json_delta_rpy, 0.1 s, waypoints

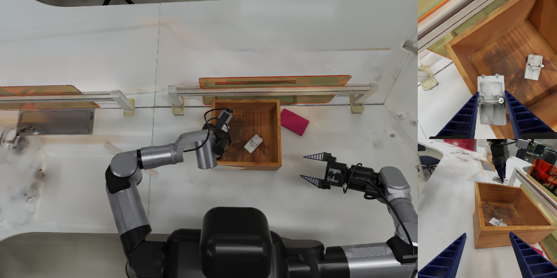R 312 -302 233, 25 91 -34, 96 -17 24, 71. L 469 18 195, 49 -19 -85, -50 -86 -9, 44. Camera 139 -10 1406, 24 6 -97, 1 -100 -6

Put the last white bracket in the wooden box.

{"right": {"position": {"x": 0.0, "y": 0.7, "z": 0.7}, "rotation": {"roll": 0.0, "pitch": -0.1, "yaw": 0.0}, "grip": 0.70}, "left": {"position": {"x": 12.5, "y": -31.1, "z": -8.1}, "rotation": {"roll": -0.6, "pitch": -1.4, "yaw": 1.4}, "grip": 0.00}}
